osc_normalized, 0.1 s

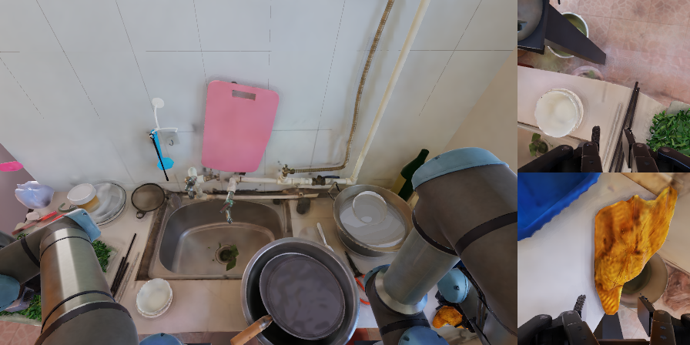R 149 -531 64, 0 0 -100, -86 -51 0, 57. L 175 568 232, 2 -19 -98, -16 97 -19, 27. Camera -108 74 982, 70 -1 -72, -1 -100 0

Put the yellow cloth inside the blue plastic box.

[0.000, 0.000, -0.067, 0.000, 0.000, 0.000, -0.29, 0.000, 0.000, 0.000, 0.000, 0.000, 0.000, 0.40]
